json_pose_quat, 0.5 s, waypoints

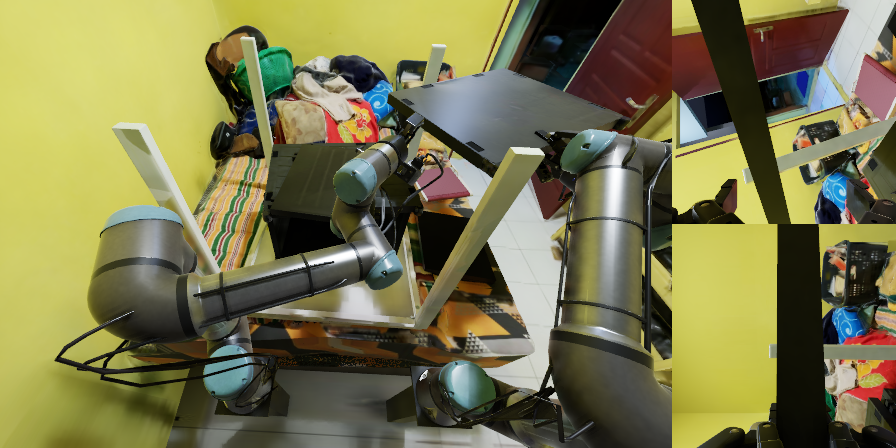R 483 -449 623, 95 31 0, 0 -1 -100, 32. L 507 -137 602, 84 -51 -17, -1 30 -95, 87. Camera -117 41 974, 64 1 -77, 5 -100 2
{"right": {"position": [0.483, -0.449, 0.623], "rotation": [0.572, -0.575, 0.412, -0.416], "gripper": 0.032}, "left": {"position": [0.507, -0.137, 0.602], "rotation": [0.386, -0.289, 0.709, -0.515], "gripper": 0.087}}

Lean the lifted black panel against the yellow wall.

{"right": {"rotation": [0.572, -0.574, 0.412, -0.416], "gripper": 0.000}, "left": {"position": [0.494, -0.188, 0.619], "rotation": [0.340, -0.345, 0.614, -0.623]}}
